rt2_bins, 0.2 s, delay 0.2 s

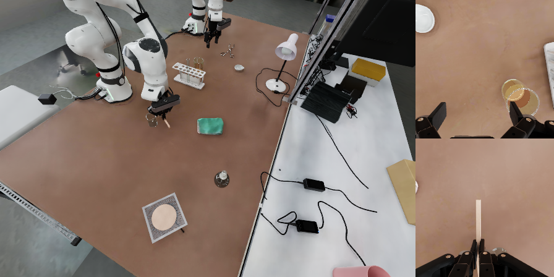R 414 -639 115, -1 0 -100, -52 -86 1, 7. L 365 26 178, 0 0 -100, -23 -97 0, 89. Camera 828 -1091 760, -20 55 -81, 90 44 7

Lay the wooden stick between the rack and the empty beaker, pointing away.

0 122 150 121 127 129 146 255 128 128 128 128 128 128 0
